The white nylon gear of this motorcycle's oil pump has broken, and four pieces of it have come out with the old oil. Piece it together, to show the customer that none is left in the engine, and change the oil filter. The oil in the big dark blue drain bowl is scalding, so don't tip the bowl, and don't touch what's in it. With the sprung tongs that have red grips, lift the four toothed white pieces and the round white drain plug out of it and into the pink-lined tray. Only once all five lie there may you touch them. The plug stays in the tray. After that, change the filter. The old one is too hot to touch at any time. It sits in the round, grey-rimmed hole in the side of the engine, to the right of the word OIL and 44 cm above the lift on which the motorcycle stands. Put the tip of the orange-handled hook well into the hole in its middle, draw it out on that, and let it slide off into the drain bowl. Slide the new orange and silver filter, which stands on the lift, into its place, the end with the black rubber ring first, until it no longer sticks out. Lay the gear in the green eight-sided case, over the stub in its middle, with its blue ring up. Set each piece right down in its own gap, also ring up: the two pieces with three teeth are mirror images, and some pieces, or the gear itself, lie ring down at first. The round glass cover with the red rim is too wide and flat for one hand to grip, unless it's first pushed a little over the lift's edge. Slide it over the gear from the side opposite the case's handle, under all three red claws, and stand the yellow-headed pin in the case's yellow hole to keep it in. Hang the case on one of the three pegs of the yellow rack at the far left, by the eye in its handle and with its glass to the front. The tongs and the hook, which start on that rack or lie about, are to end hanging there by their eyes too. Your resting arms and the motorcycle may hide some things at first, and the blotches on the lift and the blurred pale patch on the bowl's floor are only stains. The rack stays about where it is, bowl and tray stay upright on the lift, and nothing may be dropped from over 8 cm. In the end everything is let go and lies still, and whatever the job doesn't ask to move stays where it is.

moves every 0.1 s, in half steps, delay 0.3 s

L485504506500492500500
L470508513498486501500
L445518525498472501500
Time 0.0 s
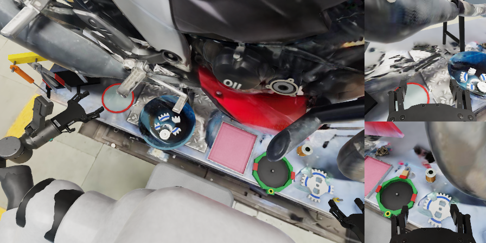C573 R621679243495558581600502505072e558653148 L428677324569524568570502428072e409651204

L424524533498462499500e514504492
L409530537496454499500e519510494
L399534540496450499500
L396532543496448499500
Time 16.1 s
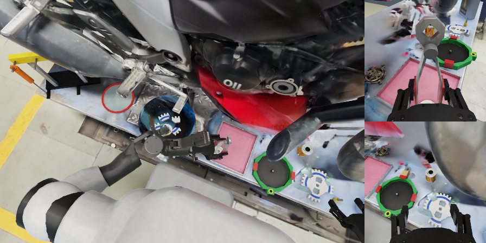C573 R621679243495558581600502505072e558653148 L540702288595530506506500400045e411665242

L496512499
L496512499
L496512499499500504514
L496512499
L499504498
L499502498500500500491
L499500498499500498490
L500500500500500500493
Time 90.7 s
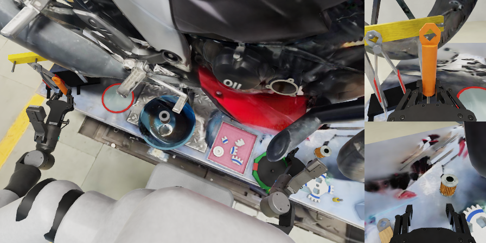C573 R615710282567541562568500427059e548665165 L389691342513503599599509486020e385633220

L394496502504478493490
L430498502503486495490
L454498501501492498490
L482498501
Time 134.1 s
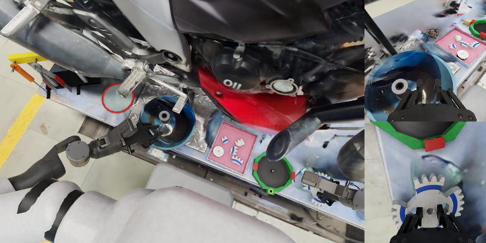C573 R630720251507598516540482590025e612626168 L479691300583542536539503408020e377617230

L485504492e498486501
L493504496e500492500
hold
hold
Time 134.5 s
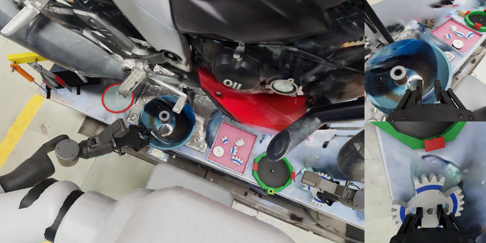C573 R630720251507598516540482590025e612626168 L474692298583546533537500407020e376611230

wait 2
R487490506501504502490
R472482510502508506490
R447464524503514510490
R430450531502520514490
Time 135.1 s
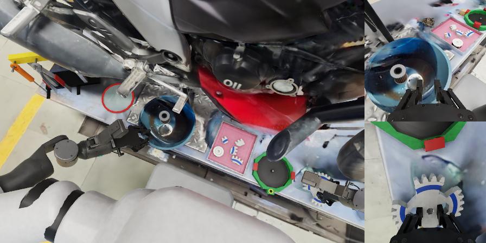C573 R629720251507599516541483589025e612626168 L474692298583546533537500407020e376611230

R411440545505520517490
R406436550506522515490e510502520
R399472553505502503490e512514540
R400508550502480491490
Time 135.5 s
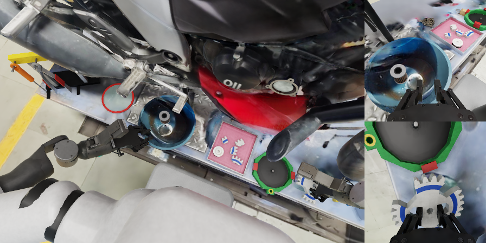C573 R616711256500599516555487583025e612628170 L474692298583546533537500407020e376611230

R405540540499468488490
R425550535499464484490
R450542521498474486490e503522547
R464528513498484492490e509504537
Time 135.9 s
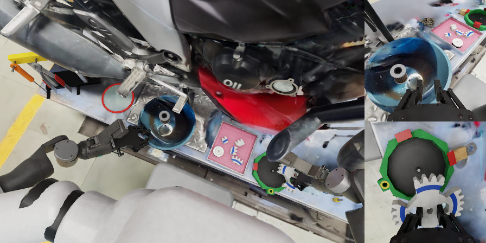C573 R598711265503598518548483586025e613633177 L474692298583546533537500407020e376611230

R492512509498492494490
R497504503
hold
hold
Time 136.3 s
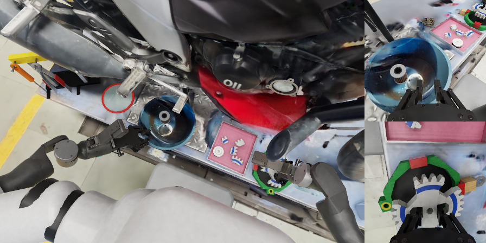C573 R590717268508598517535481592025e613638184 L474692298583546533537500407020e376611230

hold
R499508502
R497514503
R496516501
R498516501
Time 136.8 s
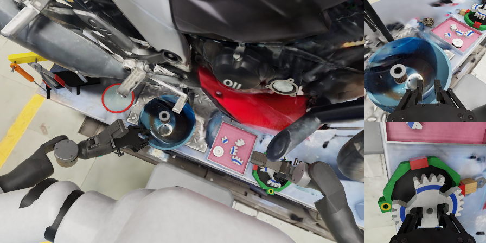C573 R590717268508598517535482592025e613638185 L474692298583546533537500407020e376611230

R498512499e506492507
R499506498e508488506
R504500501
hold
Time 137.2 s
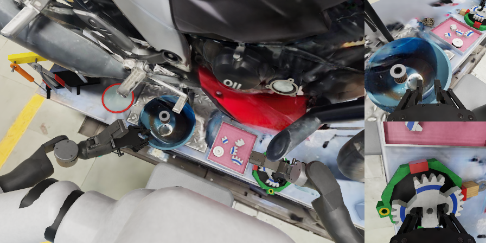C573 R589720269507598517535482592025e612639185 L474692298583546533537500407020e376611230

hold
hold
R502504499
R502506499
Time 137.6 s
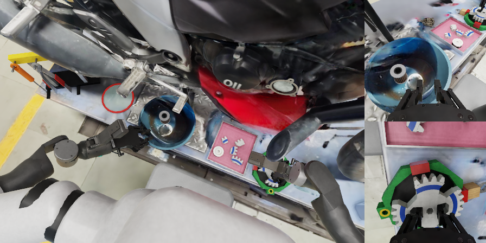C573 R589720269508598517535482592025e613638186 L474692298583546533537500407020e376611230

R500508500
R498510499
R497512497
R497512497e506492505
R498512499e508490506
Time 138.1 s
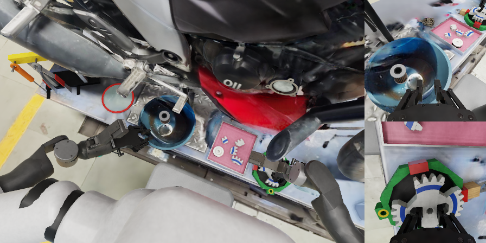C573 R590720269508598517535481592025e613638186 L474692298583546533537500407020e376611230

R504508499
R504508499
R502508499
R499510498
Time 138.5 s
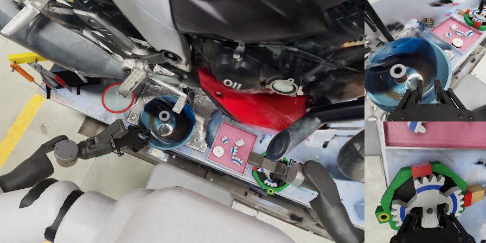C573 R589723269508598517535481592025e613637187 L474692298583546533537500407020e376611230

R498510499
R498510499
R498510499
R498510499
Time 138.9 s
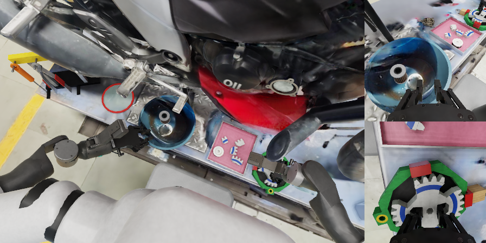C573 R590724269508598517535481592025e613638187 L474692298583546533537500407020e376611230

R499510498
R499512498
R498512499
R497512497e503496503
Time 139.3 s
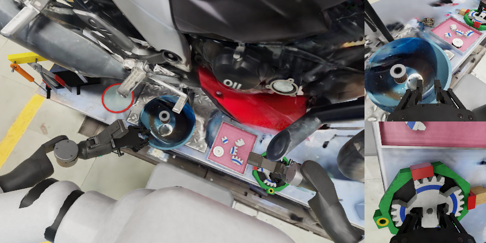C573 R590725269508598517535481592025e613638187 L474692298583546533537500407020e376611230

R500500500
R500500500
hold
hold
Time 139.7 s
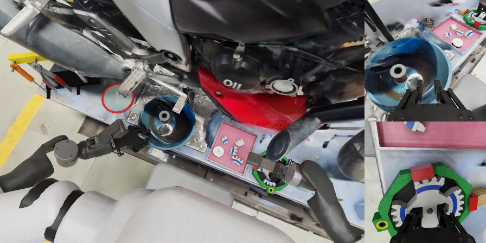C573 R590726270508598517535481592026e613638188 L474692298583546533537500407020e376611230

hold
R500500500502500499514
R500500500502500499508
R499500498500500500507
R499502496
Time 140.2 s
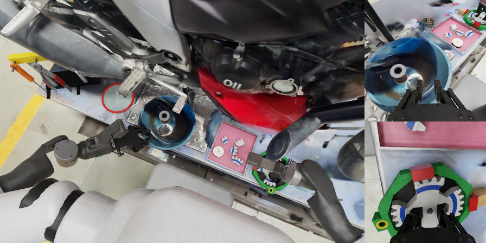C573 R590726270508598517535481592026e613638188 L474692298583546533537500407020e376611230

R499502496
R499502496
R498488494
R496476495
R497460497
R498452499
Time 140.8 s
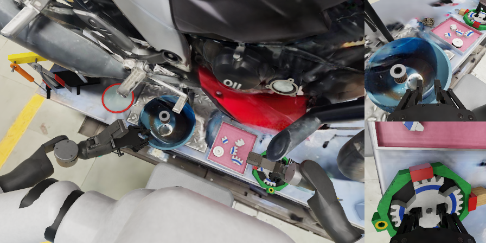C573 R590726269508598517535481592033e614637188 L474692298583546533537500407020e376611230

R498460501
R499472502
R499484502
R501492502
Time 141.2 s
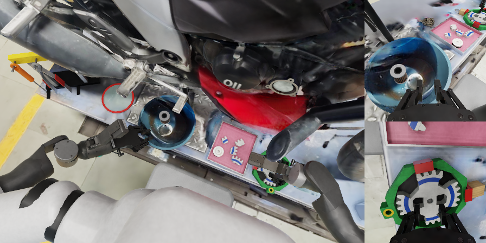C573 R589719268508598517535481592033e615634187 L474692298583546533537500407020e376611230

R501496502
hold
hold
hold
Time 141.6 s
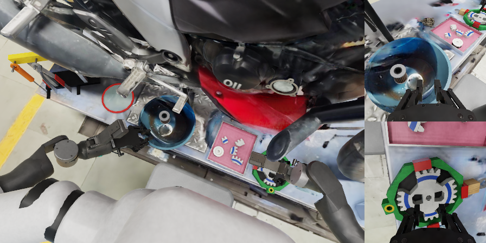C573 R589717268508598517535481592033e615633186 L474692298583546533537500407020e376612233

R495496504506506505500 L521508500501508496500
R491496505509512510500 L544518500503518489500
R485496504513526517500 L577526494504524484506
R481494508519536522500 L602530487505524482506e521590571
R479492508522540525500 L616518470505516488507e530602518
R477490507523542529500 L625506464502506493500
R481486499526542532500 L628494454
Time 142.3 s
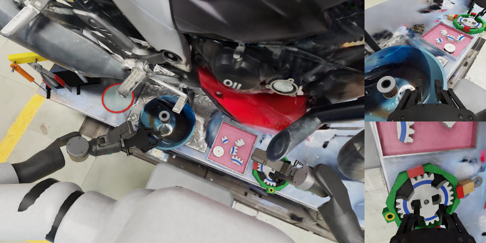C573 R586715271500596527552477582033e614633180 L487698295590538521523499403025e378621242

R483482492529540533500 L628492452
R495476474529536533500 L628492452
R499472463529532535500 L630494454499498496500
R513466444532528537500e423450385 L631506476499492502506
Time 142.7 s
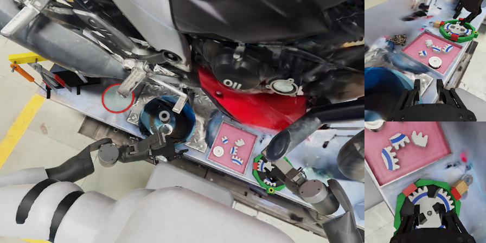C573 R582712272490588547578478558033e607632166 L511700286591537519520500402028e387641240

R520460432534524538500e395460383 L630518495496488507506
R526464426530522533500 L618534532493480512506
R528470431527518528500 L607544554492474517500
R519482453518512520500 L589542562495474518500
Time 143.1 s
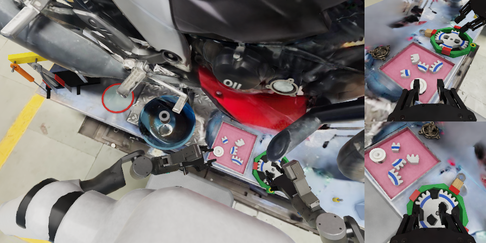C573 R581702265478568570592490538033e595625147 L535704281589540523525500403033e404659236

R516494468510510512500 L575536557494478516500
R506498486504504505500 L550526542496484509500
R504504493 L535514527497490505500
R503502497 L515508510
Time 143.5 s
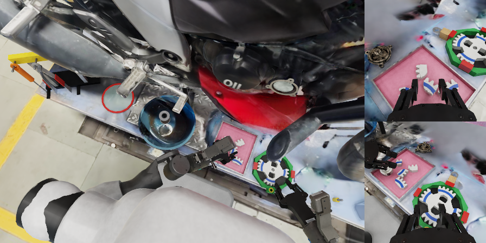C573 R585697256476553581596498530033e582622137 L551712291578552534541499409035e424670235

R501502498e491506498 L507498504
R501502498e491506498
hold
hold
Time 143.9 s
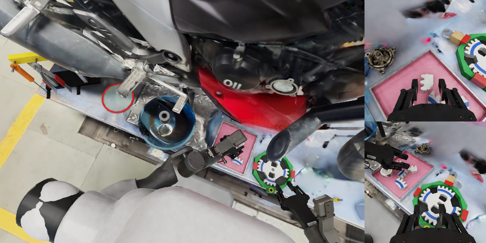C573 R585697255476552582596500529033e580622136 L557715295574555538546499411035e434673236

hold
L510512507502504499500
L520526513
L520536513500504500500
L519538509498506501500
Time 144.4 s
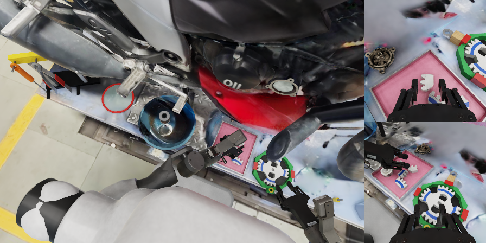C573 R585697255476552582596500529033e579622135 L557716296575555538545500411035e435673237

L510532505
L503524503
L502512499500500500464e498500513
L500506500500500500464e495500512
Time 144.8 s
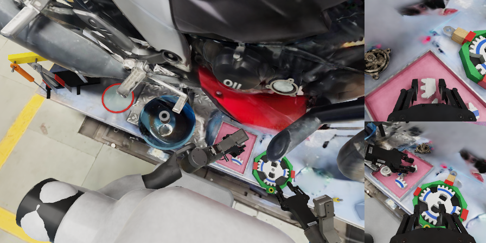C573 R585697255476552582596500529033e579622135 L561722298575555536543500410035e438674240

L500500500502500499475
L500502500500500500475
L499502498500500500475
L499488498
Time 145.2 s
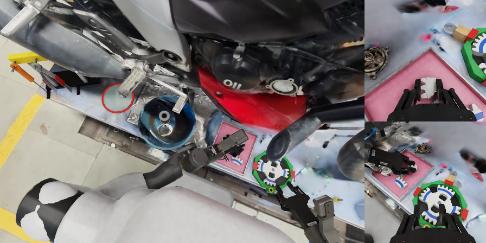C573 R585697255476552582596500529033e579622135 L561724298576555536543500410026e438674242

L500472500
L500464500
L498470501
L498484501
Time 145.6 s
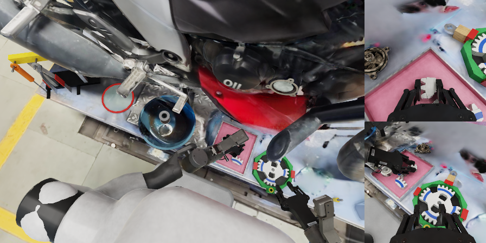C573 R585697255476553582596500529033e579622135 L561722298575555536543500410026e438674242

L499494502
hold
hold
L489488491499508498490
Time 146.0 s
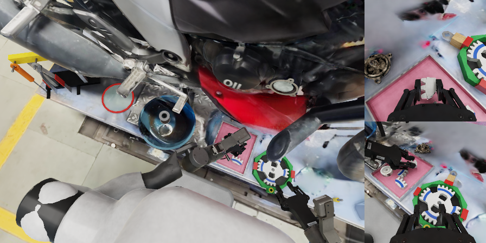C573 R585697255476553582596500529033e579622135 L561718298576555536543500410026e437674242

L479476479499516498490
L461458459501530496490
L450440442500540494490
L438430431502546493490
L435422427502550493490
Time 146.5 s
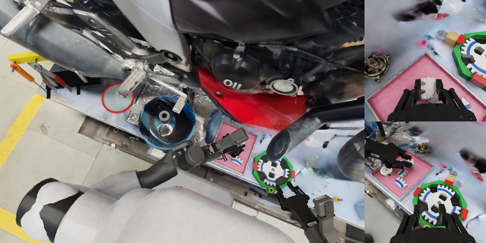C573 R585697255476553582596500529033e579622135 L558714293580554526532498405026e429672245

L420426440504548493490
Re489508499 L410430455504544493490
Re489510497 L400464492512530492490
L397488524520518490490
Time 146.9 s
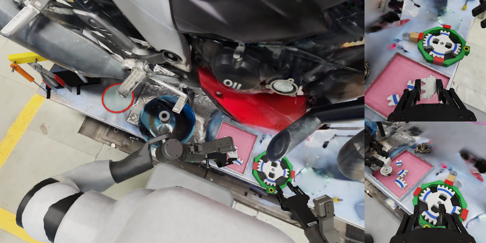C573 R585697255476553582596500529033e579622135 L544699278587549496497498400026e410663253

L423508516532518487490
L454512501541522484490
L474512489542524481490
L480512487542524479490
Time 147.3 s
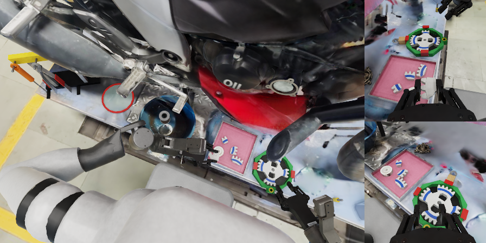C573 R585697255476553582596500528033e578623135 L527693279590542487479515403026e395650258

R490500501502494499500 L482510487541524477490
R478500502502488499500 L482510487542524479490
R462498505504480501500 L482512489544524479490e505508488
R452496508508474500500 L484510488543524477490e508514485
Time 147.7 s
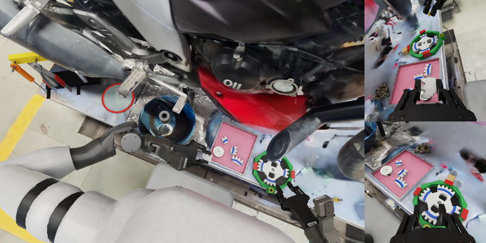C573 R585697255475552582595499530033e579623136 L523694276593532482468548418026e392646258

R442498509508468500500 L485508490541522477490
R436498508508464500500 L483506492541522477490
R432496509510462499505e535518527 L483506492543522477490
R428496509511460501505e536522531 L485506492543522477490
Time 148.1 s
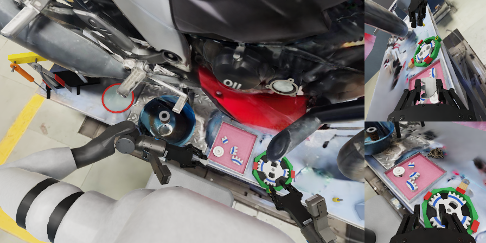C573 R576697256461549578589497546033e583625138 L519695273594524474466577446026e393648256

R426496511511460501505 L485506492541522477490
R428496511512460499500 L486504494541522477490
R428494509512460499500 L486504494543522477490e504498528
R426496509511458501500 L487502491543524477490e496484549
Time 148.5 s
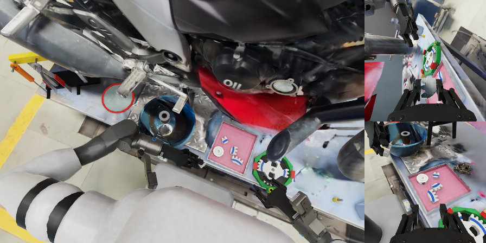C573 R562696258441544568573493568038e590628145 L516696270592518464474594480026e395651255

R426496509511458501500 L482506487544526479490
R428494511512460499500 L485506490544524479490
R428492511513460500506 L485508490544524479490
R426492511513460500506 L485506490543526477490
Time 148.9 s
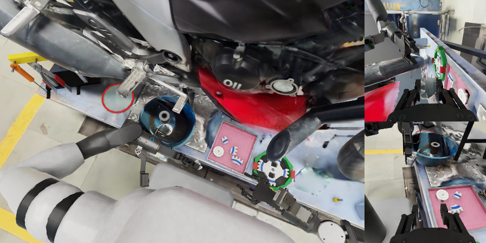C573 R547695259423539551550487586039e597635154 L513697268588515454490598514026e397651259

R428494511513460500506 L483506490543526477490
R426492511511460501500 L483506490544524479490
R434494511511464501500 L485506490544524479490
R441494511511466501500e507530575 L486502487543524477490
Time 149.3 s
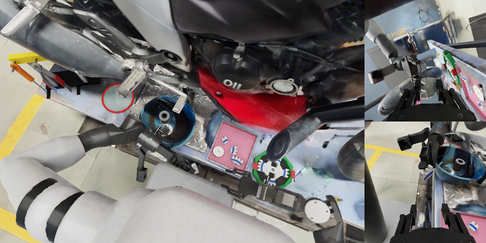C573 R532694261412537530523479595045e598646166 L510698266581518444512588545026e397649265

R450496508508472500500e516514568 L489502491536520481490e494476529
R459498504506476498500 L490502493529516485490e493472531
R475500501504486499500 L493502496517510493490
R490500501e506500513 L498500499506502498490
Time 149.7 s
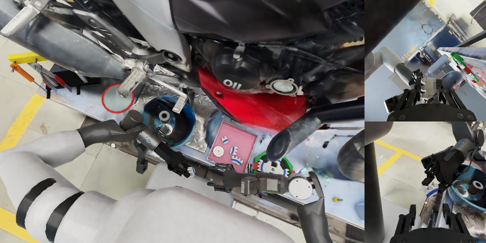C573 R521693263407535511501473596047e597654178 L507699263575523438533568566026e397647269

R499500498e507494504
hold
hold
hold
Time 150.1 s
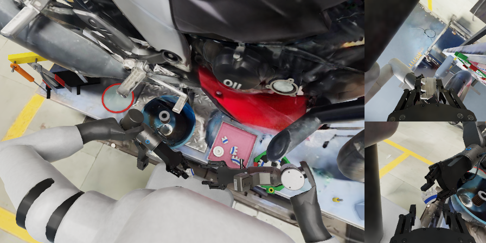C573 R517693263407536506495471596047e598655184 L506700263573526437538562569026e396644272

R493500498501496502500 L498500499502502499490
R487500500502492501500 L498502499505504496490
R490500501e511494518 L498502499503504497490
R496500501e514490511 Le499492511
Le499492511
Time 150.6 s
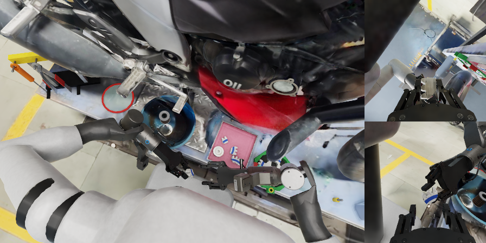C573 R517693263407535504493471595047e599655185 L506700263573526437539560570026e396644272

hold
hold
hold
hold
